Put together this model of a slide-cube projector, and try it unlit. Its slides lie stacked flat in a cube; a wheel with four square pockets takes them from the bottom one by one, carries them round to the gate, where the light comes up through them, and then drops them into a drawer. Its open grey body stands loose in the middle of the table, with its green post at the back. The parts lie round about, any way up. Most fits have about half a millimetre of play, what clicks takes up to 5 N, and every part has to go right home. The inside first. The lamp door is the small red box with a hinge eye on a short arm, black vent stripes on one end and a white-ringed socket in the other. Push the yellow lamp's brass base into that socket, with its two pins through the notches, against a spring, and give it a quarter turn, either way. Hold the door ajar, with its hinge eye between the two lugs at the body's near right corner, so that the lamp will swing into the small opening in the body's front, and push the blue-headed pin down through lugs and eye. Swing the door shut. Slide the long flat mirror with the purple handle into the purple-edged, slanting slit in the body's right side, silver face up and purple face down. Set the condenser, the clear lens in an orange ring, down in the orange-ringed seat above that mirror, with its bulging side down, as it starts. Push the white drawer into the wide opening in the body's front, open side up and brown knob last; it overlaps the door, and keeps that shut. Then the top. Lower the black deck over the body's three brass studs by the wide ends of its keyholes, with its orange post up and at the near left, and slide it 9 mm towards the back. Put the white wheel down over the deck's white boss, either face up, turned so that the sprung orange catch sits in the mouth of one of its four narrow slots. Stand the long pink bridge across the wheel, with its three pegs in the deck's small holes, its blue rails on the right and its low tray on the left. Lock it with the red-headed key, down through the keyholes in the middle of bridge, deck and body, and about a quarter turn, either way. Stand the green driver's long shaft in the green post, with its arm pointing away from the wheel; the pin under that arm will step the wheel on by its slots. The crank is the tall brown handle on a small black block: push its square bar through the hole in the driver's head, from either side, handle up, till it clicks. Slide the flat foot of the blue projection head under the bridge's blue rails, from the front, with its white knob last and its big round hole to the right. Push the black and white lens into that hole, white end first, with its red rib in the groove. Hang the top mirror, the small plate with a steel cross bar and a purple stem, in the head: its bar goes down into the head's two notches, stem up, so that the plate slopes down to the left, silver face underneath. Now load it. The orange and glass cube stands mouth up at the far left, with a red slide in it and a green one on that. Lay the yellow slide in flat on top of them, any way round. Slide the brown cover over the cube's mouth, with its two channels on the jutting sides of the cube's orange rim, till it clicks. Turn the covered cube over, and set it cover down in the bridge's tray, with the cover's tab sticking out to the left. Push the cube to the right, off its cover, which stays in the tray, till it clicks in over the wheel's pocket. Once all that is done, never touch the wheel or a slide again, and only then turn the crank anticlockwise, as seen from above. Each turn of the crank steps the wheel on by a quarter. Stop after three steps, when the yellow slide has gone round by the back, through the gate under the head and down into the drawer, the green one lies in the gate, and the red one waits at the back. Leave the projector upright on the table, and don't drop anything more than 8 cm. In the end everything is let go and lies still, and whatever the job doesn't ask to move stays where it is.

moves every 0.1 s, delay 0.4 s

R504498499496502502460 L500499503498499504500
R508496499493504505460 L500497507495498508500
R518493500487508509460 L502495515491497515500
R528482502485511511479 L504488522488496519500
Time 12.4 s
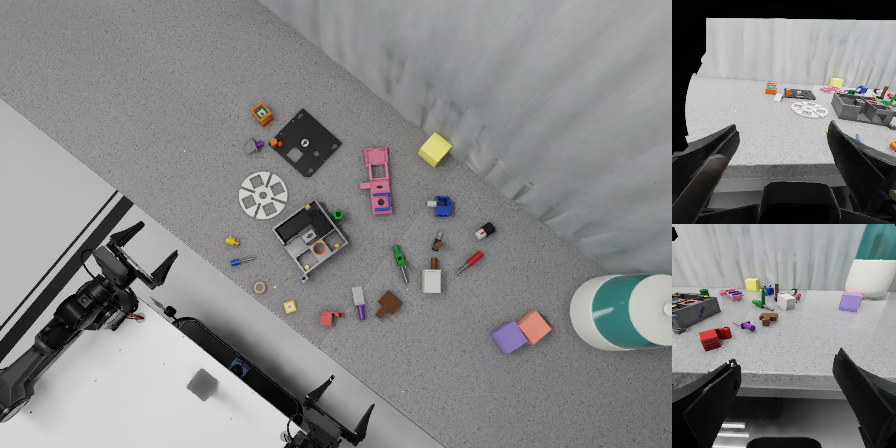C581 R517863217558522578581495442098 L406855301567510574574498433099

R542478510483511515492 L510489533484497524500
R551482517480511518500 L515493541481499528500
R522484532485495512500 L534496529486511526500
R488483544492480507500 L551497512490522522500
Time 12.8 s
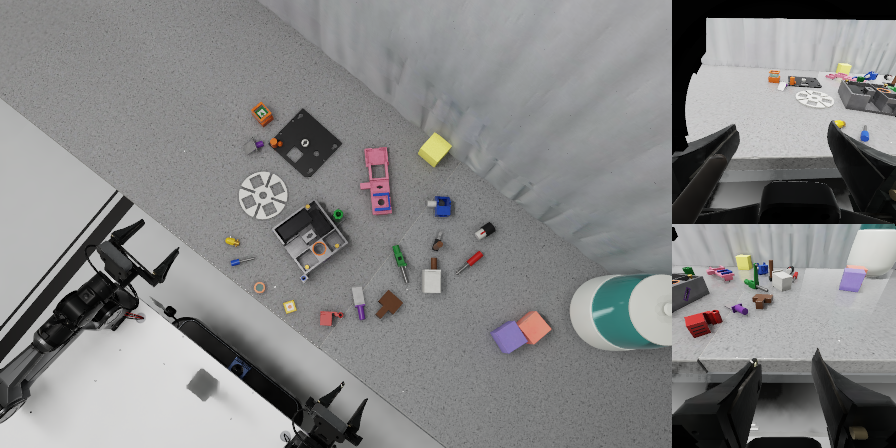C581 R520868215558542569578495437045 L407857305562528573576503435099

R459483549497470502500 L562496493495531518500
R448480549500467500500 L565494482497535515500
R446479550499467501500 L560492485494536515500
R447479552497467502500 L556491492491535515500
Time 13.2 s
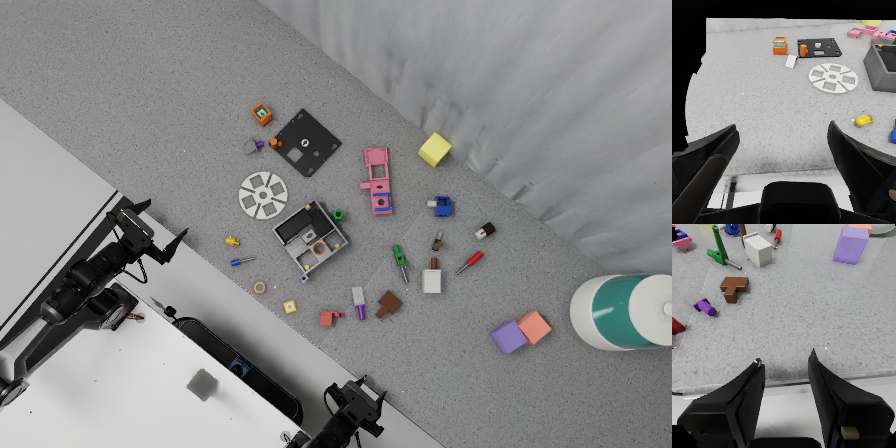C581 R527868222548566558579495439045 L415857314553558562568515428099

R458480551495471505500 L553490498488536513500
R469482549493475507500 L551488500486537510500
R482490538496484506500 L544487499486535506500
R490497527499491504500 L537486496486532503500
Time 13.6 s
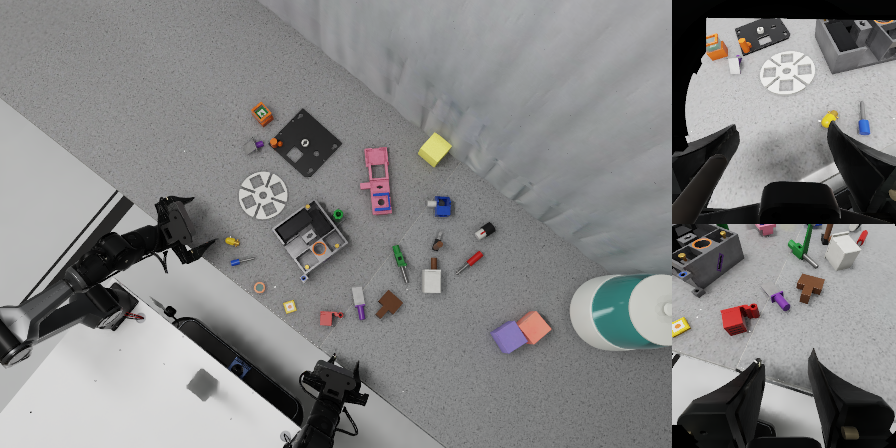C581 R508867237521570568597495475045 L436859312557574535531520407099

R494495516502496502500 L526484492488525500500
R497488512504499501500 L518482488490520498500
R498484509505499500500 L509480484492513496500
R498484508504500501500 L504478482494508495500
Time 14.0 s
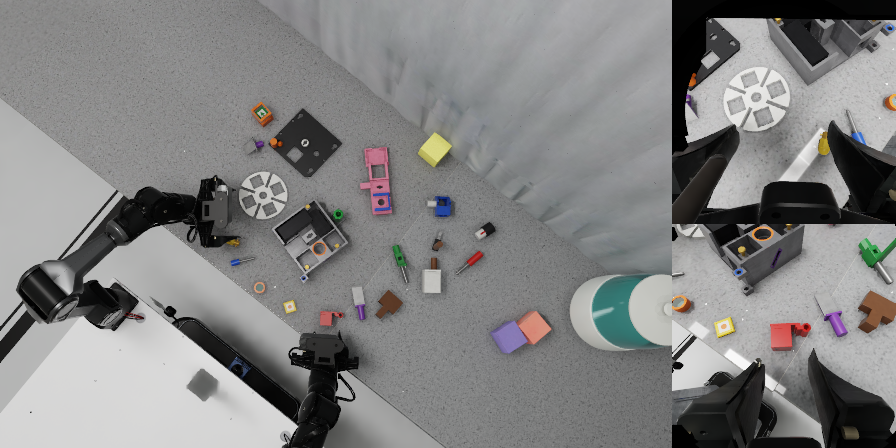C581 R501870248502578562600500496045 L452861316554584504493509401099

R498484507504500501500 L501476481495505495500
R498484507504500501500 L501476481495504495500
R498485506503500501500 L501476481495503495500
R498489504 L500476481494503495500
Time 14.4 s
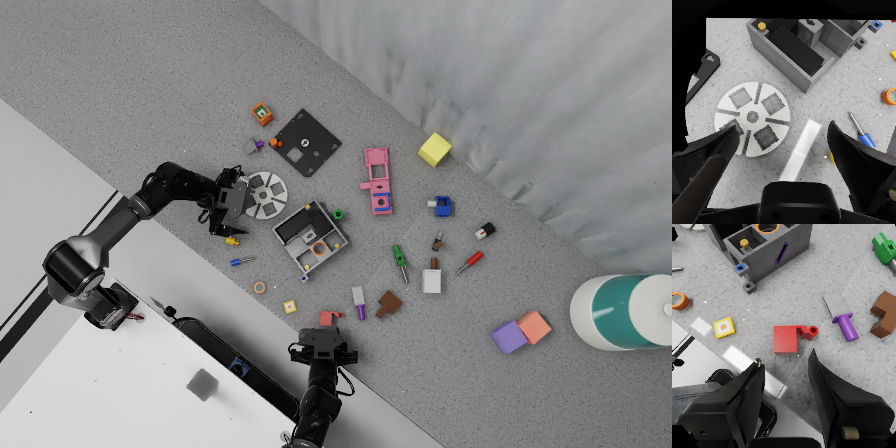C581 R501871250502578562600500497045 L456863317552585492479504402099

R498493501 L500478483496503496500
R499497500 L499484487497503498500
L499492492
L499498496
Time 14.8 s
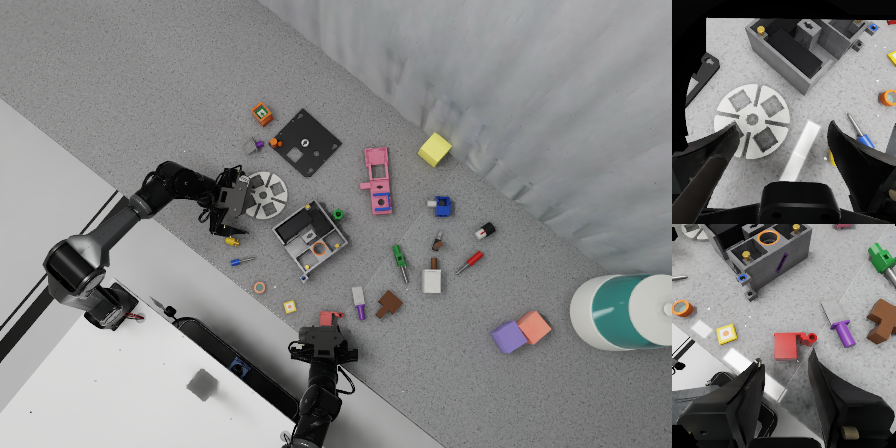C581 R501868252502577564600500497045 L457861316554584491478503402099

L500501498
hold
hold
R501504503501500500500
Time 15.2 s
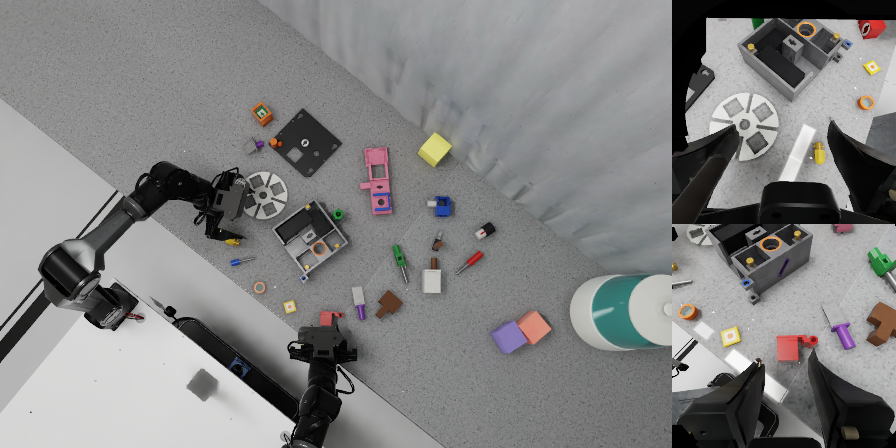C581 R500867252501577564600501497045 L456856313555583487476501403099

R502507506502501500500
R502511508
R503516508
R502516505
R502515504
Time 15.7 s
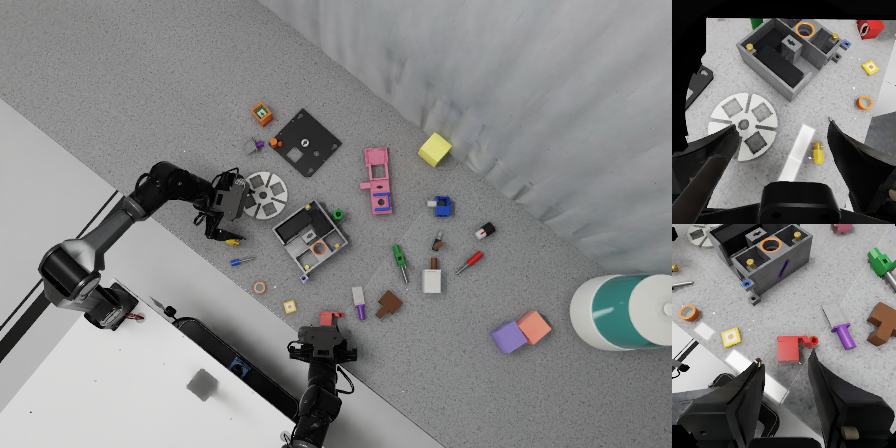C581 R500867252501576566600502497045 L456856313555583487476501403099

R502512502
R502511501
R501509500
R501508499
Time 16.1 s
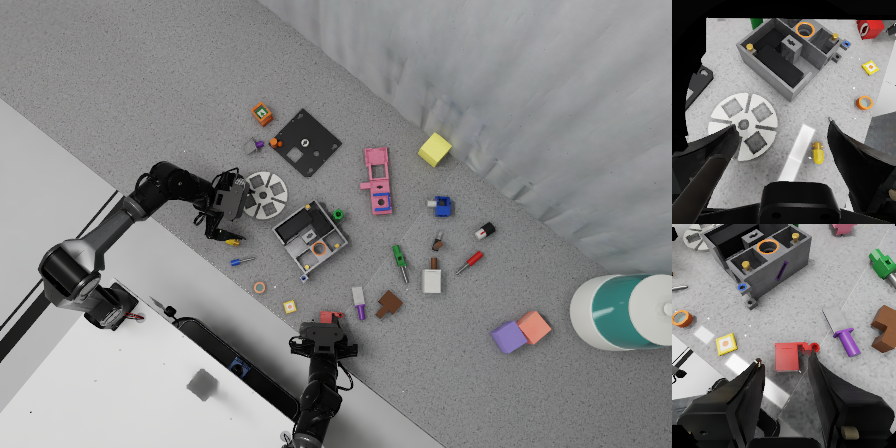C581 R500870255502575566600502496045 L456856313555583487476501403099

R501507498
R501506498
R501506498
R501506498
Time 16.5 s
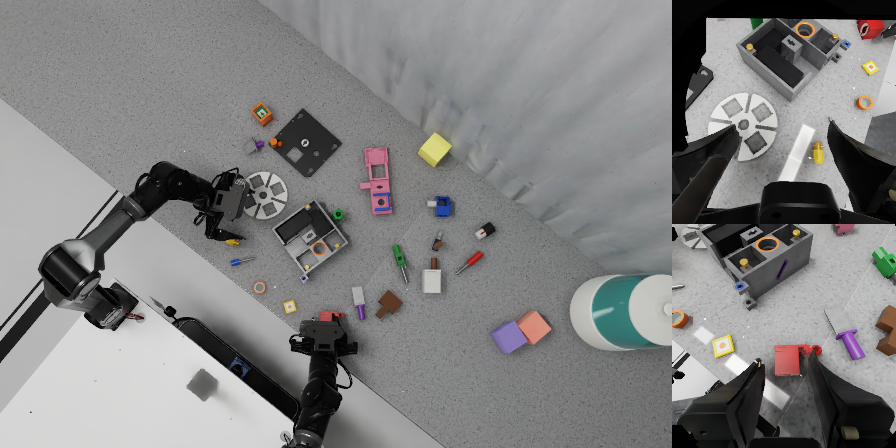C581 R501871256502574567600502496045 L456856313555583487476501403099

R501505498
R500504498
R500502499
hold
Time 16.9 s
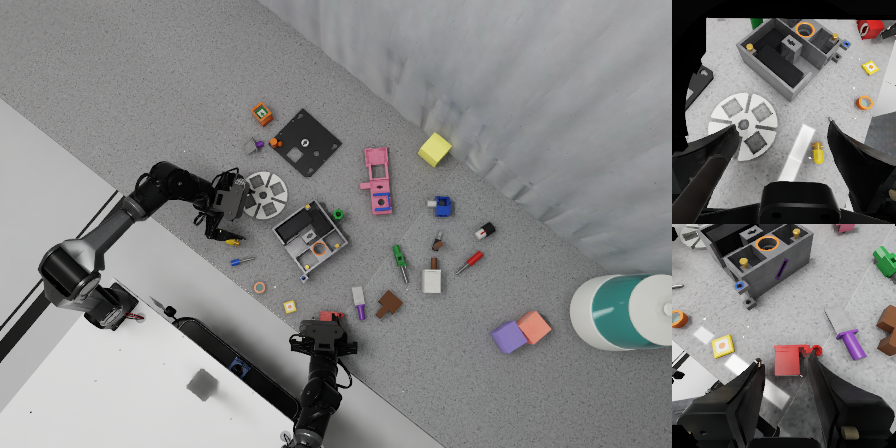C581 R501872256502575566600502496045 L456856313555583487476501403099

hold
hold
R500500500500501500460
R500500500500501500460
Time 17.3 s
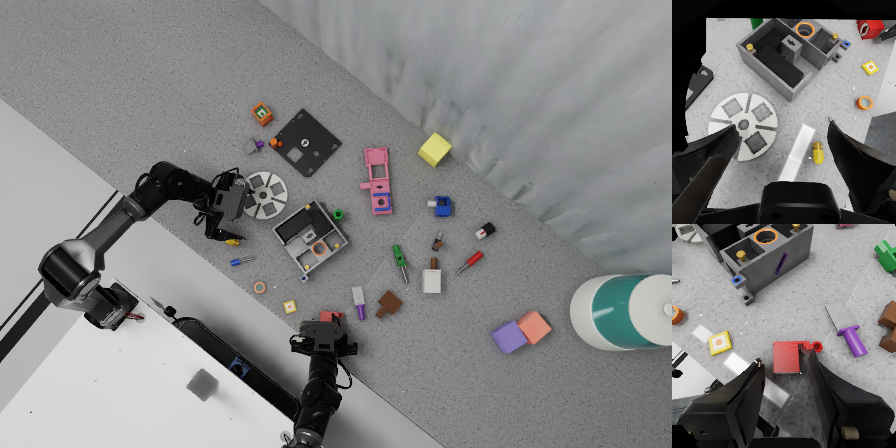C581 R501873255502575566600501496045 L456856313555583487476501403099

R500500500500501500471
R500501499499500500476
R500500499499500500476
R500500499499500500476
hold
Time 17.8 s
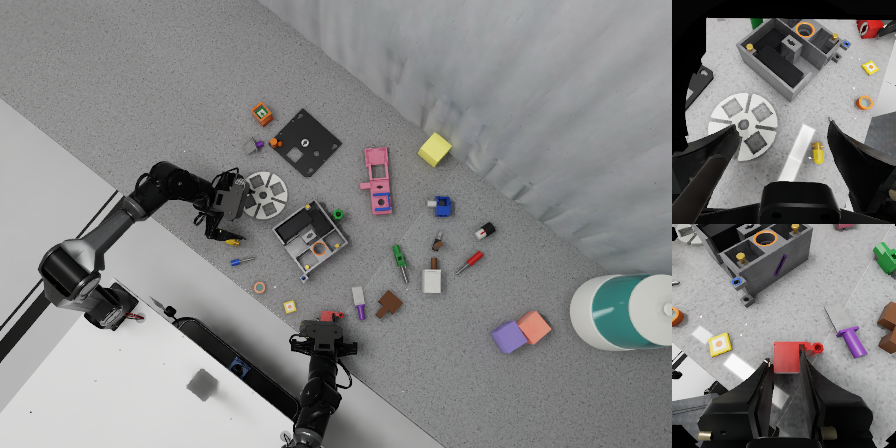C581 R501873255502575566600501495026 L456856313555583487476501403099

hold
hold
hold
L499500499497495500460
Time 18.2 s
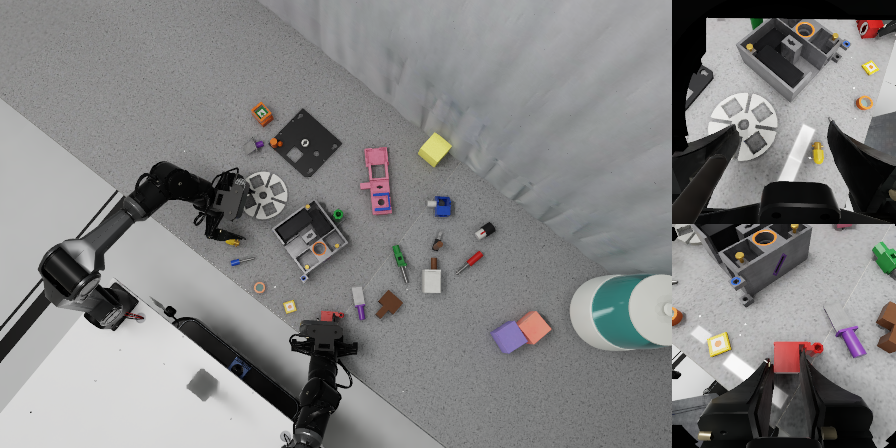C581 R501873255503575566600500495026 L456857313555583487476501403099

L498500498493490501460
L496501496487481502460
L495501496482474503469
L494500495478468504482
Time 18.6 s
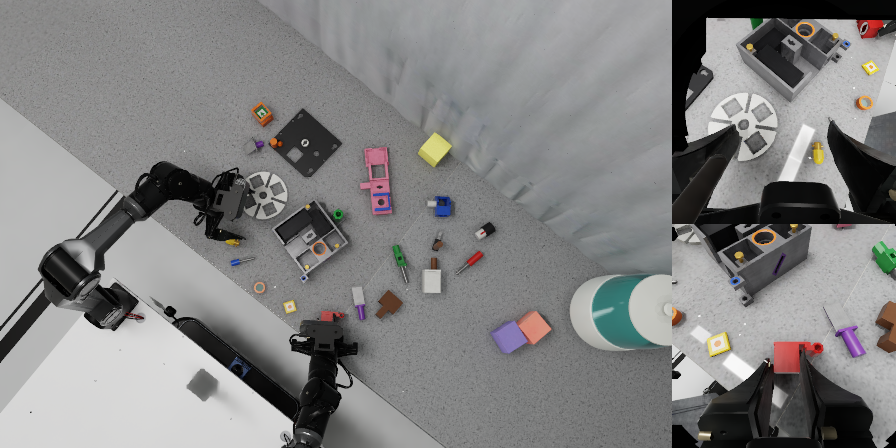C581 R501873255503575566600500495026 L456857313555583487476500403085

L494500495476464504494
L494500495474462505500
L494500495474462505500
L494500495474462505500
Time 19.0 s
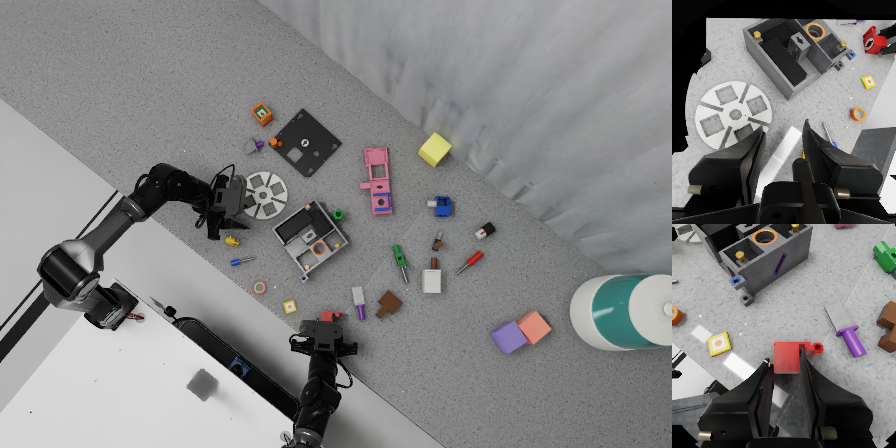C581 R501873255503575566600501495026 L455858312554583485500482402036

L494500494474462505500
L493500494473462505500
L493501495473462505500
L493501495473462505500
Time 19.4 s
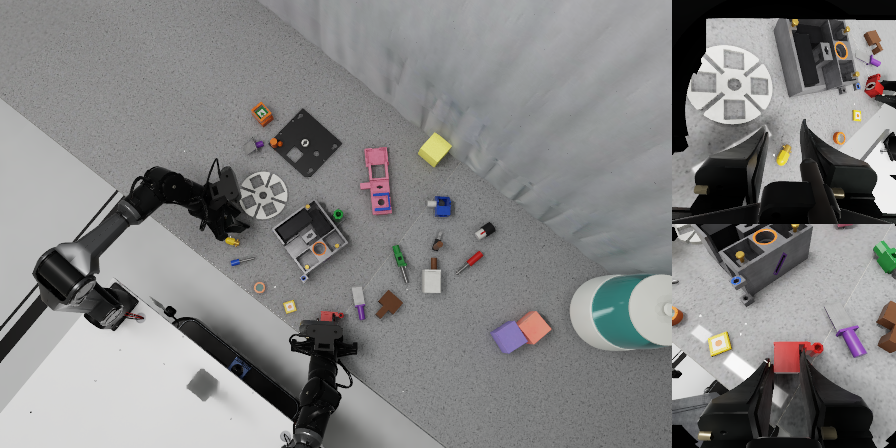C581 R501873255503575566600501495026 L452859310554582484540458419035

L494502495473462505500
L494502494473462505500
L494502494473462505500
L493502495473463505500
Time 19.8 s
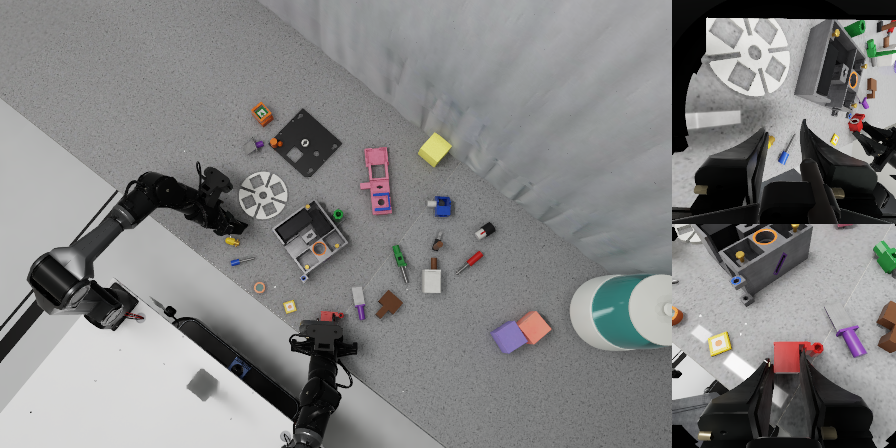C581 R501873255503575566600501495026 L449861309555582483570444457035

L493503495472463505500
L493504495472463506500
L493504494472463506500
L493504494472463506500
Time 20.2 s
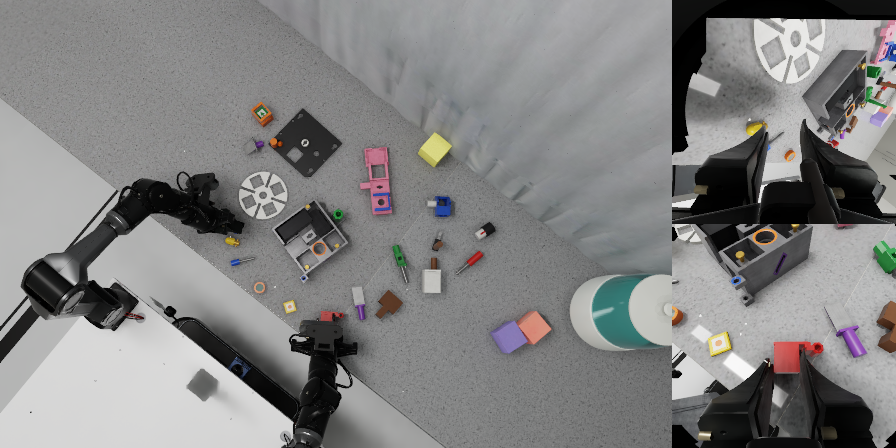C581 R501873255503575566600501495026 L447862306557580483582443506035

L493504494471463506500
L493505495471463506500
L493506495471463506500
L493508494473466505500
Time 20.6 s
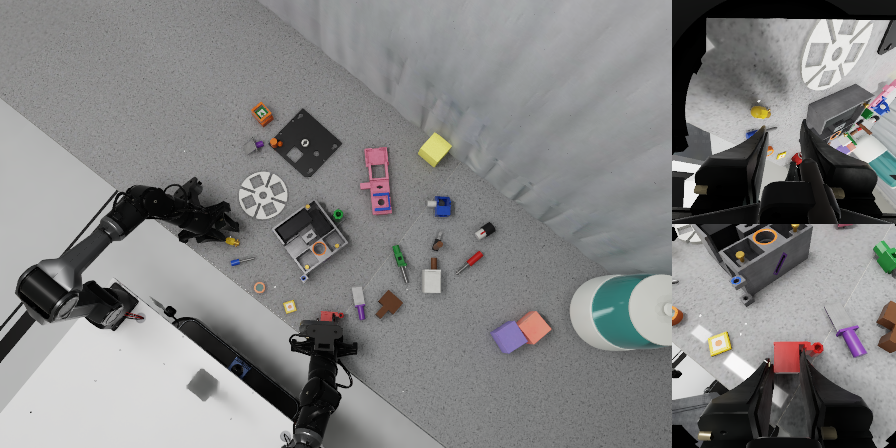C581 R501873255503575566600501495026 L444863304558579483573458554035

L494510494475468505500
L499515495482478504500
L503520496488486503500
L503517497494494502500
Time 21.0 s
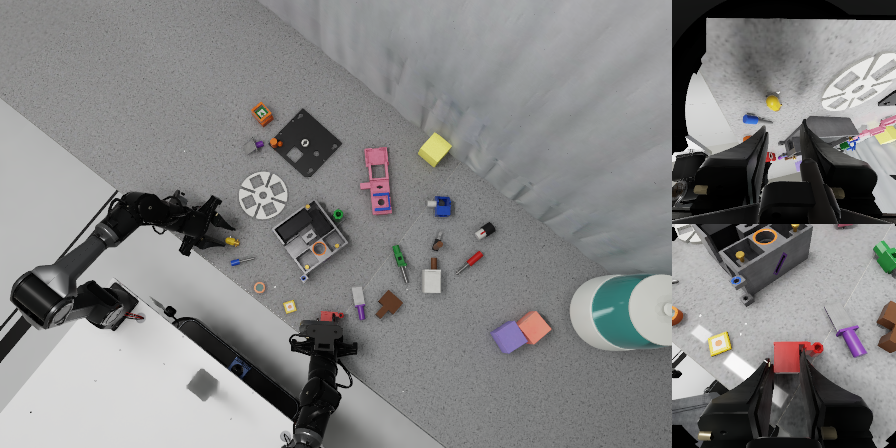C581 R501873255503576566600501495026 L442864302560578484546483587035

L502513497496498502500
L501509497497500502500
L500507496497501502500
L500507496497501502500
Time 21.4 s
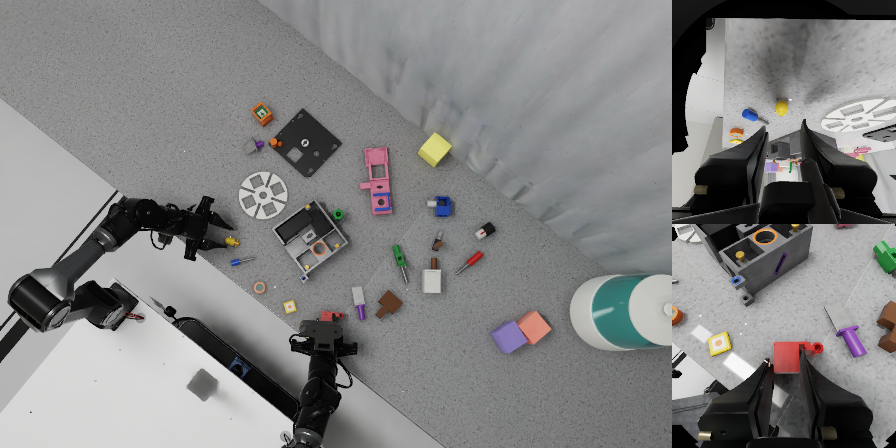C581 R501873255503576566600501495026 L442867302562577486526496596035

L500507496497501502500
L500505496
L499503496
L499502497
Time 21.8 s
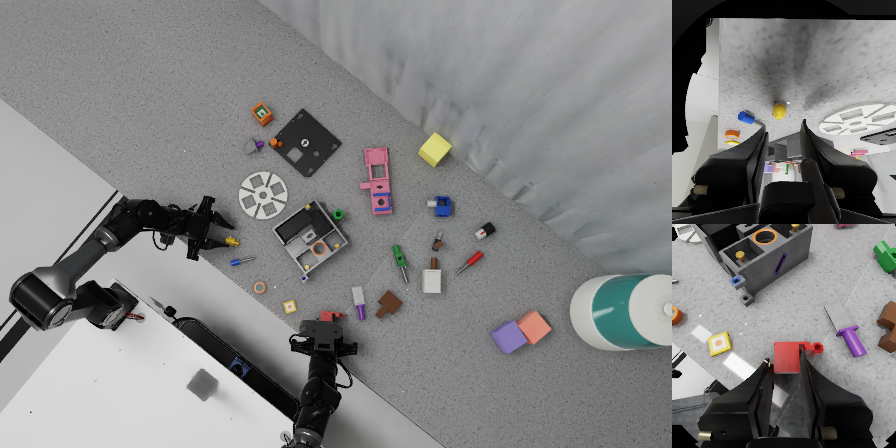C581 R501873255503576566600501495026 L442868302562577486526497597035

L499501498
L499501498
hold
hold
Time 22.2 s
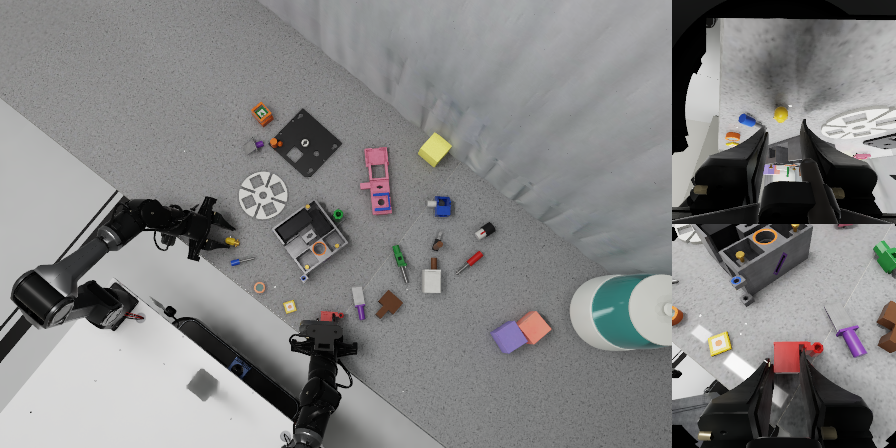C581 R501873255503576566600501495026 L443869301561578485526498597035

hold
hold
L502505499
L504510498
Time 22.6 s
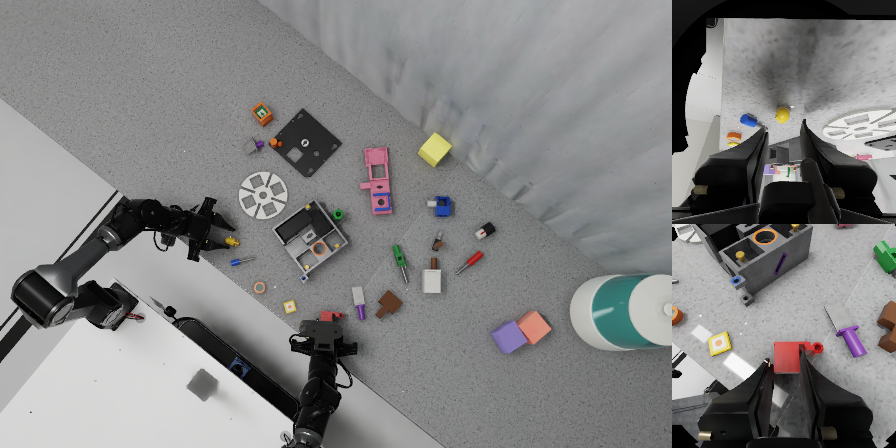C581 R501873255503576565600501495026 L442869301561578484526499596035

L506513499500500501500
L507513501
L507511502
L506509502
L505506502
L504505503
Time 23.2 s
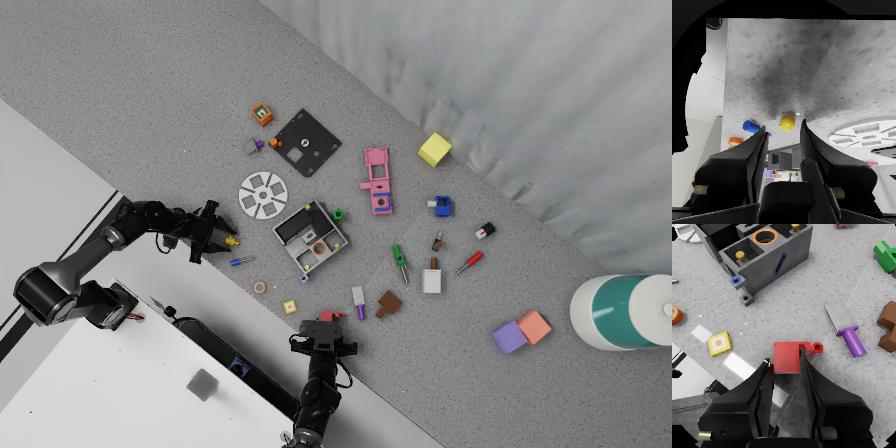C581 R501873255503576565600501495026 L443873299559579482526502596035

L503502503
L502501502
L501500502
L500500502
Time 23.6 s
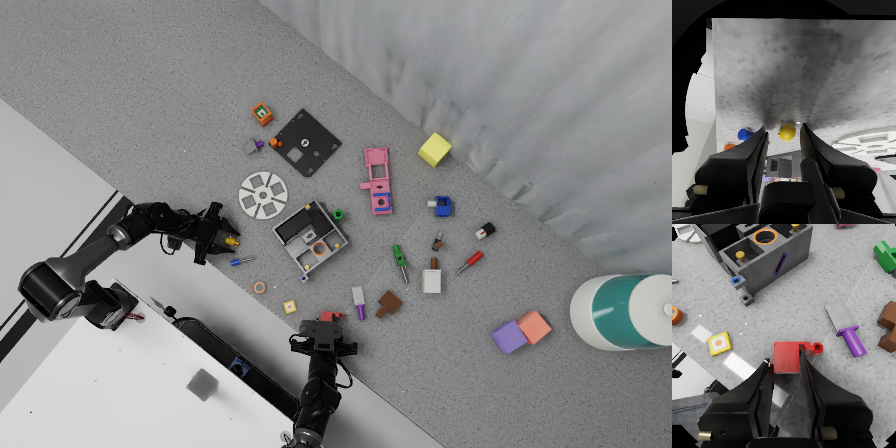C581 R501873255503576565600501495026 L445876299559579482526502597035

hold
hold
hold
hold
L500500501501501500466
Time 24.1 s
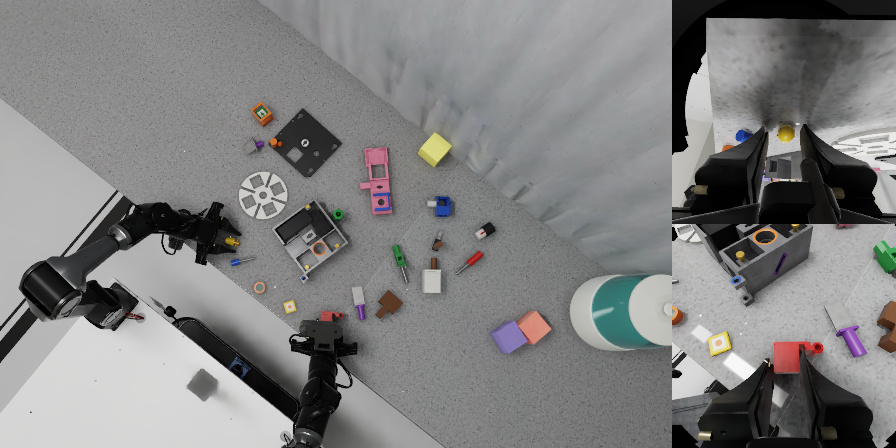C581 R501873255503576565600501495026 L445876299560578483526501597035

L500500501501500500466
L500500501500500500480
L500500501500500500486
L500500501500500500486
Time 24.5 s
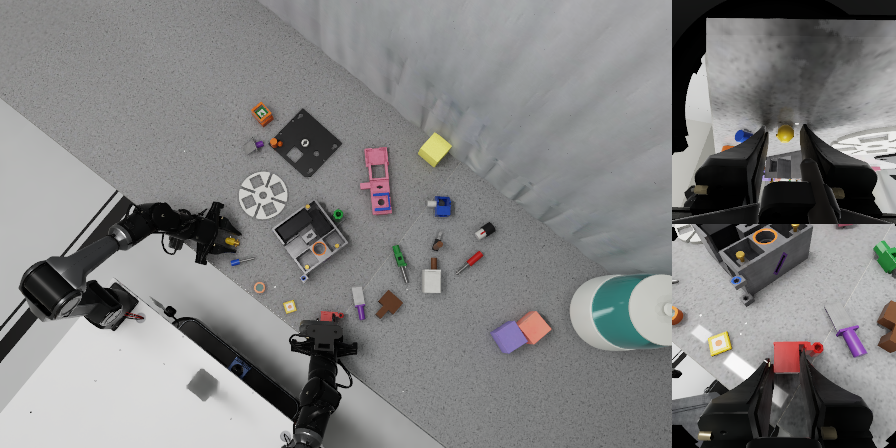C581 R501873255503576565600501495026 L445876299560578483526501596021

L500500501500500500486
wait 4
L499490500
L497480500501501500490
L498479498507510505490
L499481496514519509490
L499488497521526513490
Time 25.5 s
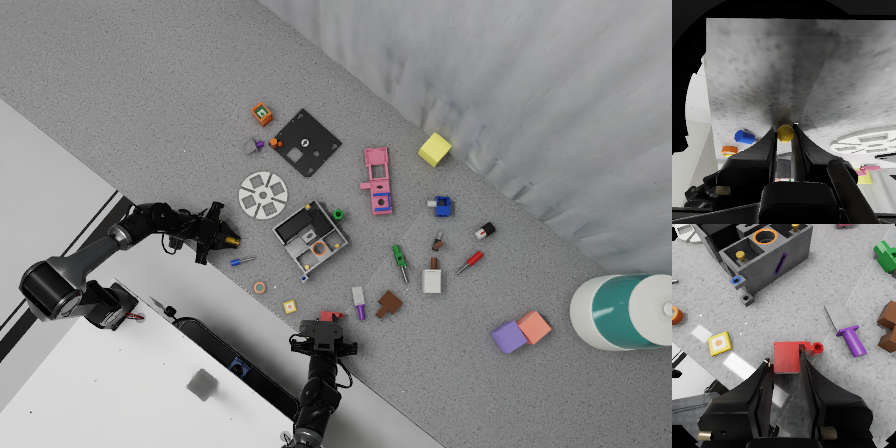C581 R501873255503576565600501495026 L445876299560578483527500596016

L499492498525530515490
L500495502527531515490
L501496505529531515490
L502496506530531514490
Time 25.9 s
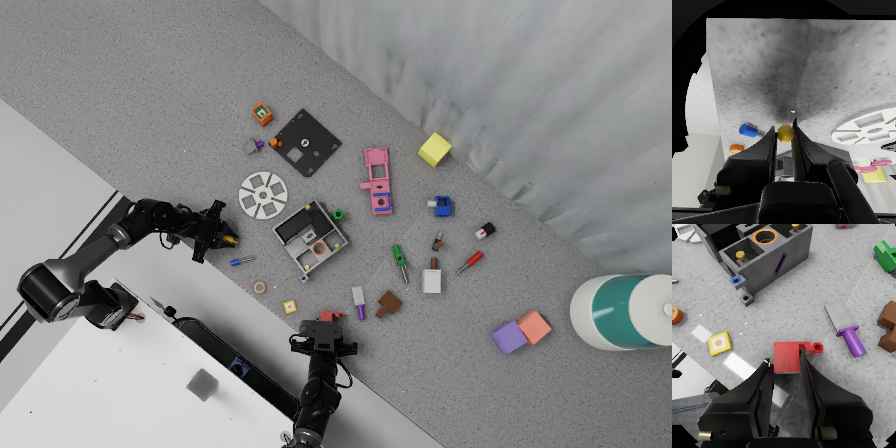C581 R501873255503576565600501495026 L444872299550585484543492590016

L502495507531532512490
L503494510532533510490
L504493511533534509490
L506492512534535508490
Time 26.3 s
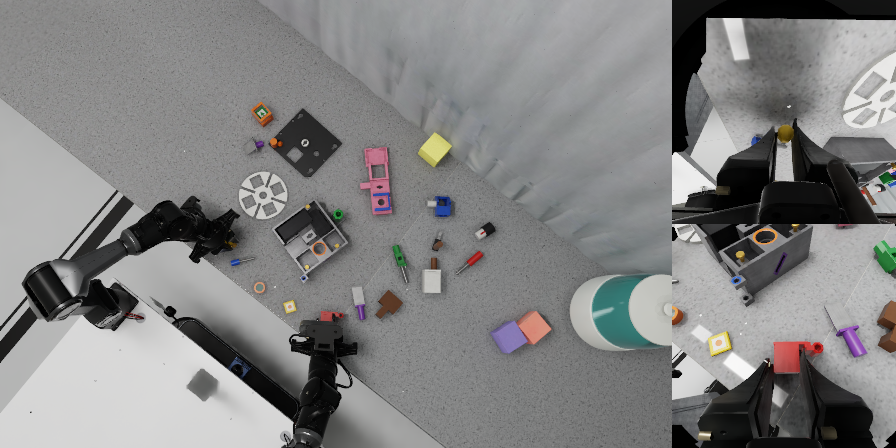C581 R501873255503576565600501495026 L444871299530595494574481564016

L508490513534536506490
L508489514534537505490
L508488514535537504490
L510486513535538503490
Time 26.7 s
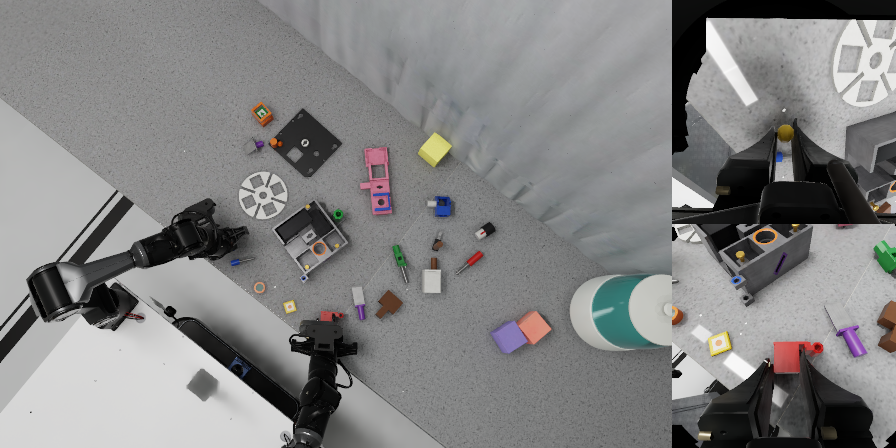C581 R501873255502576565600501495026 L444871300519597513594478527016

L511485512535539502490
L513485509533537501490
L514486506530536501490
L514492503523528500490
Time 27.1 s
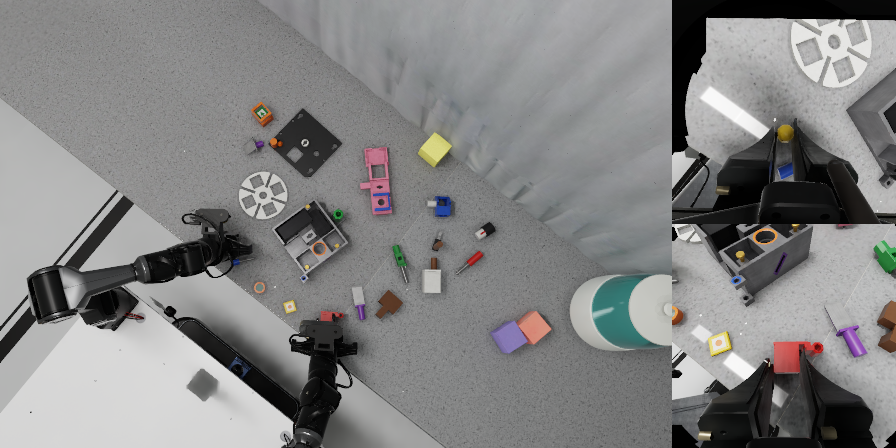C581 R501873255502576565600501495026 L445871303520592535598484484016

L513498502517521499490
L511496502512513497490
L510493502508508497490
L509491503506506497490
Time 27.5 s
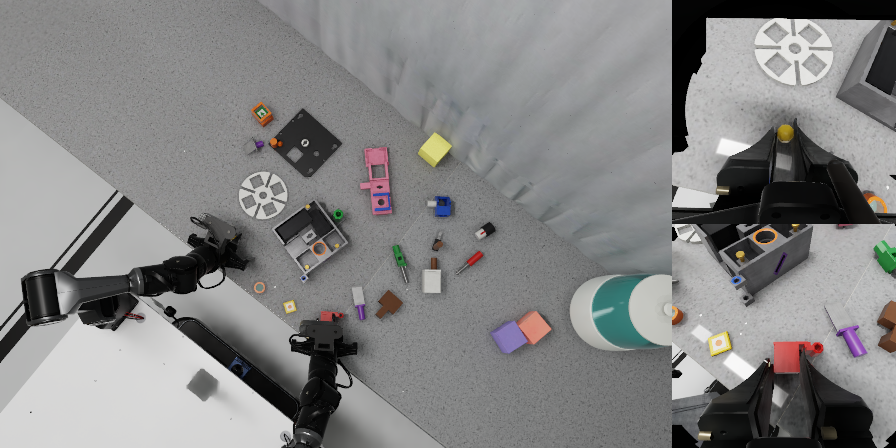C581 R501873255502576565600501495026 L447871304531582549586497450016

L508490503505506497490
L508491503505505498490
L507491503506505498490
L505491503505504498490
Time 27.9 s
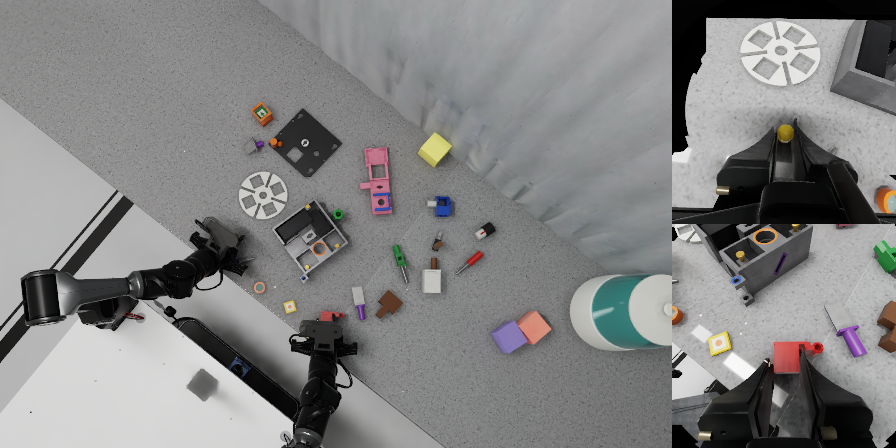C581 R501873255502576565600501495026 L448872304534579551583500444016

L505493502504503498490
L503495501502502499490
L501497500
L500498500
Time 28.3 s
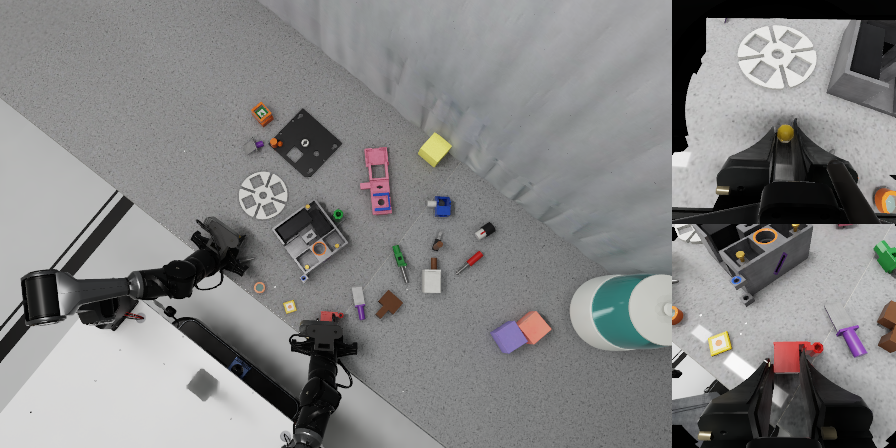C581 R501873255502576565600501495026 L449871304537577552581501441016

hold
hold
hold
hold
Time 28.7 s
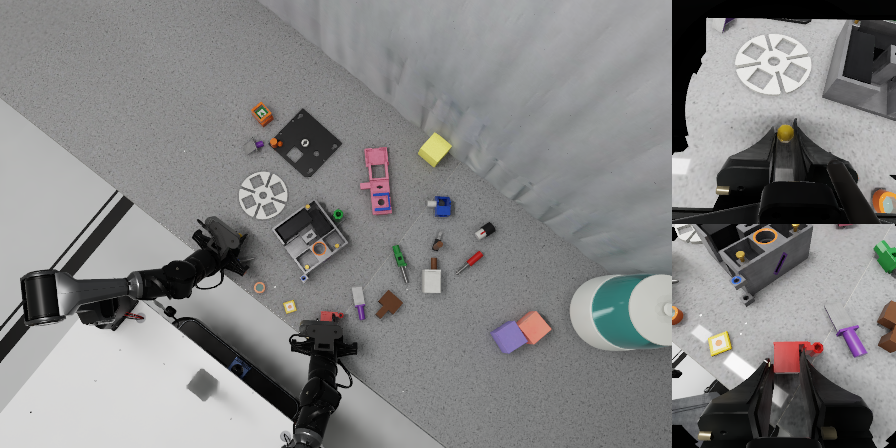C581 R501873255502576565600501495026 L450870305538576552580501440016

L500503500
L500506500
L500508500
L500510500
L500511500
L499509500
L499507500
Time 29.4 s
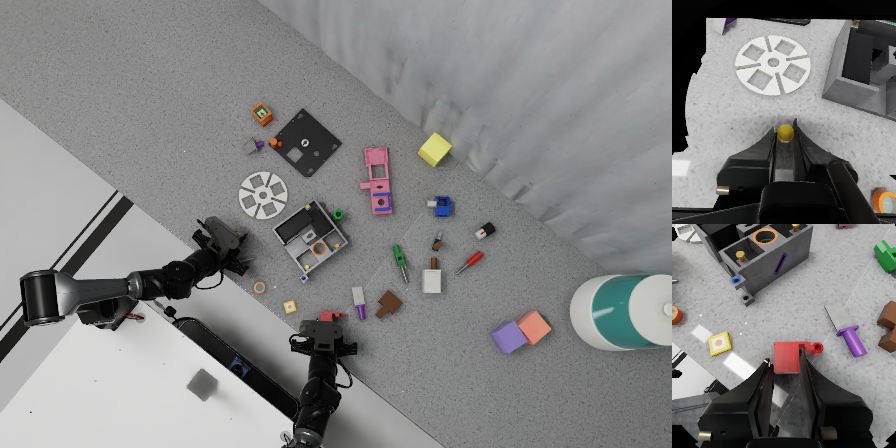C581 R501873255502576565600501495026 L450870305539575553580501440016

L499506500
L499505500
L499505500
L498505500
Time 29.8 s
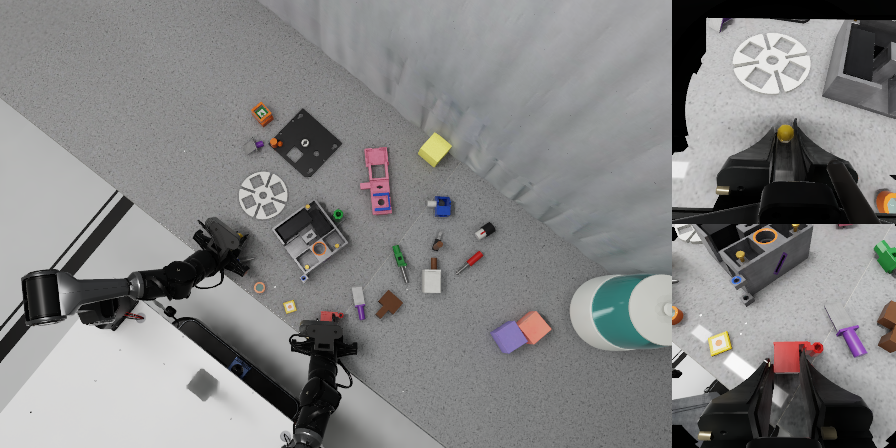C581 R501873255502576565600501495026 L450872305540575553579500439016

L499504500
L499503500
hold
hold
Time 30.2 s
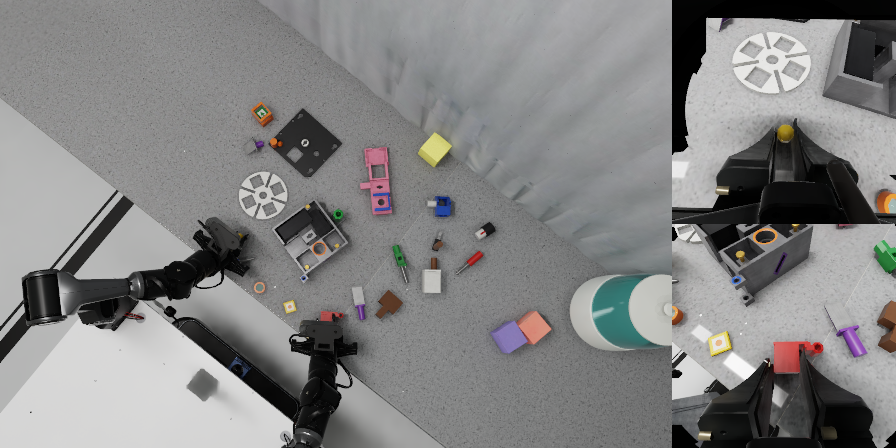C581 R501873255502576565600501495026 L450872305539575553580501440016

hold
L499501500500500500516
L499501500500500500516
L499501500500500500513
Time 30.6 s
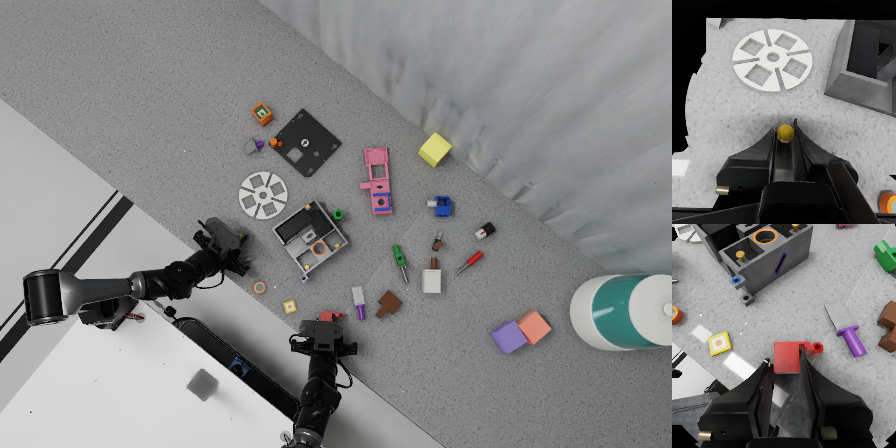C581 R501873255502576565600501495026 L450873305539576553580500440016

hold
hold
hold
hold
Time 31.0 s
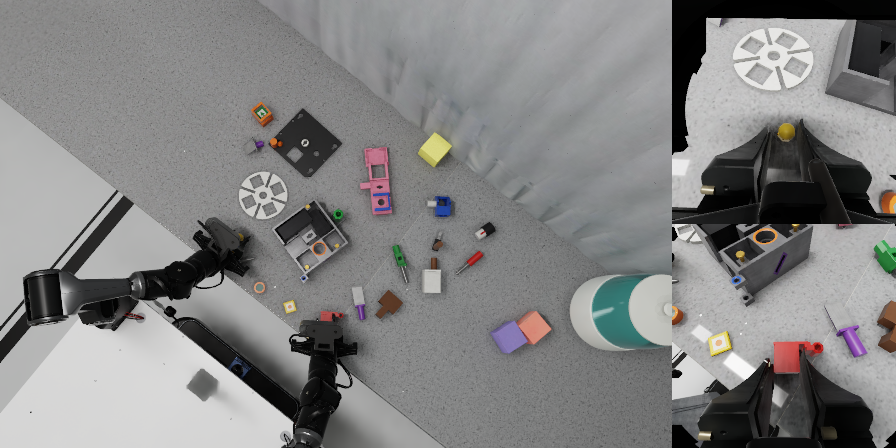C581 R501873255502576565600501495026 L449873305539576553580501440030

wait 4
R499490499 L498491498
R499480498501500499490 L496482495
R499474505505494490490 L494474494500503507500
R499471515511489479490 L493470495500505514500
R495469526518484471490 L495476498496512522500
R491465534523481468490 L496484499492518527500
